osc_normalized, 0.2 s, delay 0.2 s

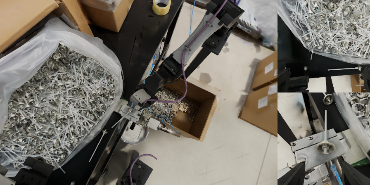R 158 140 68, 21 77 -61, 97 -25 2, 46. L 278 499 313, 48 0 -88, 3 -100 1, 90. Camera 88 232 783, 13 -20 -97, -84 -54 0

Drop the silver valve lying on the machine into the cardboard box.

[0.028, 0.078, -0.034, 0.009, -0.003, -0.004, -0.02, 0.000, 0.000, 0.000, 0.000, 0.000, 0.000, -1.00]
